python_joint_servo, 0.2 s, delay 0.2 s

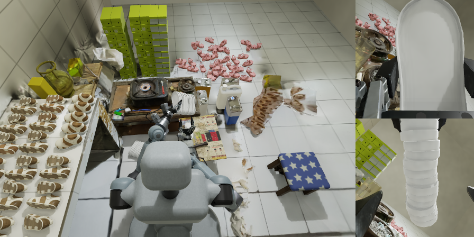R joints -61 70 -10 95 -33 -6 48, 546 -92 495, 90 4 43, -28 -70 66, 101. L joints 45 -85 -7 -111 -61 28 -30, 621 -38 585, 89 -45 -10, -29 -70 65, 62. Camera -166 -37 1580, 55 0 -84, -2 -100 -1
right.servo_j([-1.062, 1.214, -0.177, 1.660, -0.579, -0.113, 0.838])
right.gripper.move(0.101)
left.servo_j([0.780, -1.476, -0.116, -1.946, -1.068, 0.493, -0.516])
left.gripper.move(0.062)

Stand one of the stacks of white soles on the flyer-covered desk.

right.servo_j([-0.993, 1.244, -0.163, 1.617, -0.548, -0.105, 0.807])
left.servo_j([0.780, -1.475, -0.115, -1.946, -1.069, 0.493, -0.516])
left.gripper.move(0.021)
